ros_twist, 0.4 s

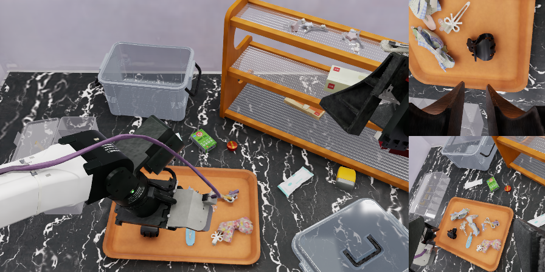R 261 -205 362, 88 43 -21, 28 -82 -49, 92. L 239 105 107, 23 -23 -95, -95 18 -27, 21. Camera -115 -3 734, 65 0 -76, 1 -100 0

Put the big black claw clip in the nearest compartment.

right_twist: {linear: {x: 0.000, y: 0.000, z: 0.000}, angular: {x: 0.00, y: 0.00, z: 0.00}}
right_gripper: {position: 0.092}
left_twist: {linear: {x: -0.001, y: 0.001, z: -0.001}, angular: {x: 0.00, y: 0.00, z: -0.01}}
left_gripper: {position: 0.021}
